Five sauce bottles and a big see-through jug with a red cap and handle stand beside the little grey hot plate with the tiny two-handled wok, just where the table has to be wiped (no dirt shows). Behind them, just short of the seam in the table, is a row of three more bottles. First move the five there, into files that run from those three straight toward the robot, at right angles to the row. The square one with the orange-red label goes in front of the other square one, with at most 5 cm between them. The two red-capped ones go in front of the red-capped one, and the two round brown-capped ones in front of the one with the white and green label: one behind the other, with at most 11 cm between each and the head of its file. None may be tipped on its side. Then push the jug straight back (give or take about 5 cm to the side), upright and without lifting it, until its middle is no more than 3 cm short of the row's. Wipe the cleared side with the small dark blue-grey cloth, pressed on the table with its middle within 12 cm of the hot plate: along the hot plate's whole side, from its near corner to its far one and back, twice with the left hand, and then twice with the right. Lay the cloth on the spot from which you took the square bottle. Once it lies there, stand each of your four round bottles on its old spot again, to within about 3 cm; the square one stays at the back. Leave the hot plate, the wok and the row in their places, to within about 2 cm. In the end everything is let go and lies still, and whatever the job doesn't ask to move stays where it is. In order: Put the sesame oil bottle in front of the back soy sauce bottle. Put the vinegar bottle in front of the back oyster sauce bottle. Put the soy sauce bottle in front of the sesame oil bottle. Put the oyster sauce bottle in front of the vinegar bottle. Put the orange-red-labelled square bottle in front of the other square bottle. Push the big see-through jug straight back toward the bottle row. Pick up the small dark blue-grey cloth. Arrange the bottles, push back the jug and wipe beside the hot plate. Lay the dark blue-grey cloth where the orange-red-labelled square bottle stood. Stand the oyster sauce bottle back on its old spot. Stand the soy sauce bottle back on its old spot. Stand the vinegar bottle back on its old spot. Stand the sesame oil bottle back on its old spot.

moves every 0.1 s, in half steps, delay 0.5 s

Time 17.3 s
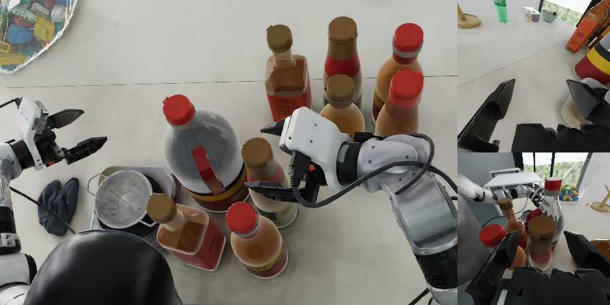C564 R477652317409531527528500596068e535654267 L404689353572542556567483428082e386668284

R498498498502500500466
R498498498502498500466
R498488498
R500478500
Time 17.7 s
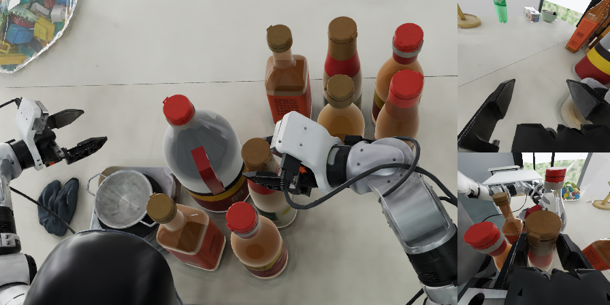C564 R475655318409533527529500596036e535656268 L404689353572542556567483428082e386668284

R517470504500504500490
R531462506502506502490
R557462505506510503490
R577466505509514505490
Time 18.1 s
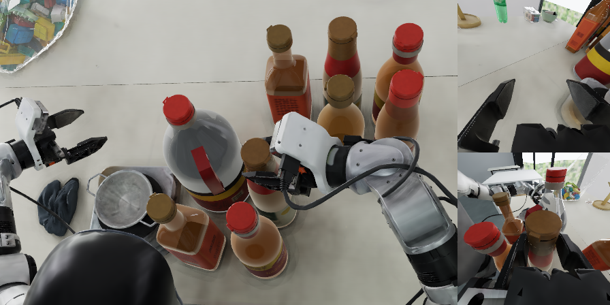C564 R475655318409533527528499596036e535656268 L404689353572542556567483428082e386668284

R589476504509518505490
R589474508512520503490
R572478514516516502490
R557484520516514500490
